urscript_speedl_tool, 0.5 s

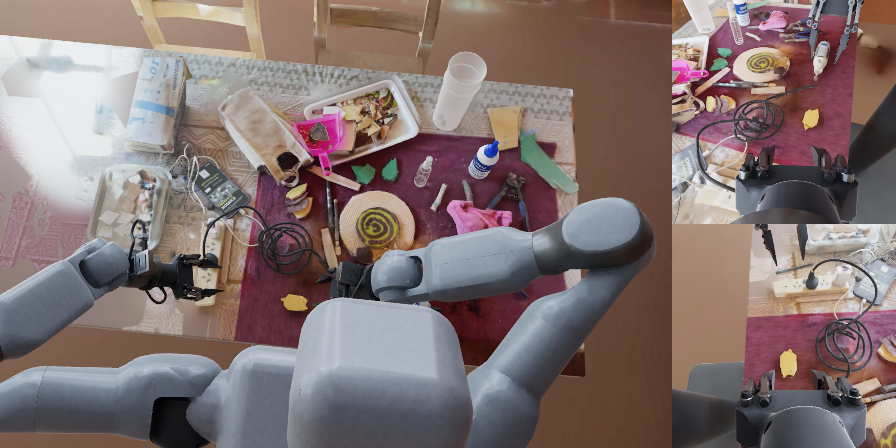R -23 1213 232, -49 87 6, 13 0 99, 51. L -247 1210 264, 64 76 11, 17 0 -99, 55. Camera 1380, 2 95 31, 100 -2 0

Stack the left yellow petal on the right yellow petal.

halt
